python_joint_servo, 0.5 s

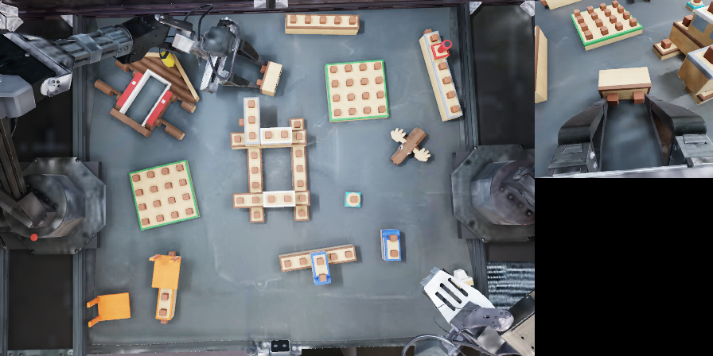R joints 44 -17 36 0 70 1, -178 -291 140, -1 -1 -100, -71 -70 1, 57. L joints 54 36 15 -87 59 136, 272 34 26, -29 -86 -43, -95 32 0, 45. Camera -8 15 856, 7 1 -100, -3 -100 -1
right.servo_j([0.772, -0.296, 0.622, -0.001, 1.224, 0.013])
right.gripper.move(0.057)
left.servo_j([0.943, 0.634, 0.260, -1.519, 1.026, 2.370])
left.gripper.move(0.045)

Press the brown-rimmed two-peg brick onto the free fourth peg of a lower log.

right.gripper.move(0.058)
left.servo_j([0.771, 0.406, 0.118, -1.231, 1.082, 1.904])
left.gripper.move(0.000)
